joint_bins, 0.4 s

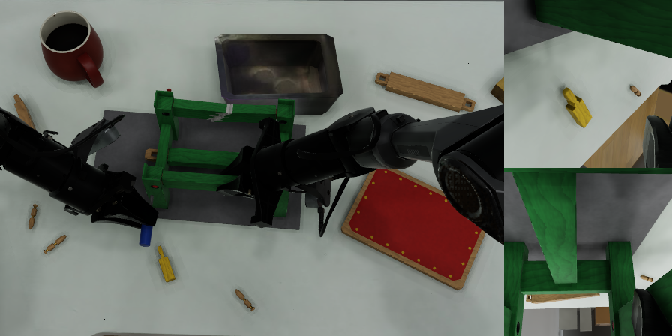R joints 31 143 -77 91 34 44, 333 62 89, 4 70 -71, -100 6 0, 14. L joints 5 135 -59 -57 56 61, 282 172 94, -18 -74 -65, -5 -65 76, 13. Camera -23 23 955, 40 1 -92, 2 -100 0

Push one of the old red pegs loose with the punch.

128 128 128 128 128 128 0 125 130 122 128 129 123 0
